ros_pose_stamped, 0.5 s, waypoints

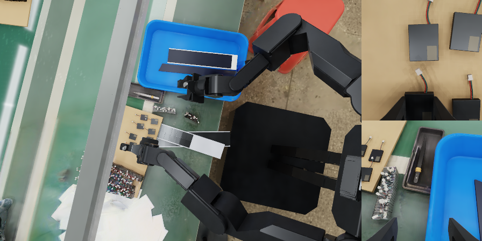R 521 -177 130, 73 13 -67, 17 -99 -1, 45. L 621 78 29, 28 -1 -96, -1 -100 0, 23. Camera 481 -10 1133, 2 -5 -100, -98 -21 0
right_pose: {position: {x: 0.5208, y: -0.1769, z: 0.1297}, orientation: {x: -0.912, y: -0.076, z: -0.401, w: 0.039}}
right_gripper: {position: 0.0447}
left_pose: {position: {x: 0.6206, y: 0.0775, z: 0.0293}, orientation: {x: 0.990, y: -0.006, z: 0.140, w: 0.002}}
left_gripper: {position: 0.0231}

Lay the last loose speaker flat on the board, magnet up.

right_pose: {position: {x: 0.5207, y: -0.1768, z: 0.1295}, orientation: {x: -0.912, y: -0.076, z: -0.401, w: 0.039}}
right_gripper: {position: 0.0452}
left_pose: {position: {x: 0.5867, y: 0.0984, z: 0.0918}, orientation: {x: 0.974, y: -0.043, z: 0.222, w: 0.019}}
left_gripper: {position: 0.0455}
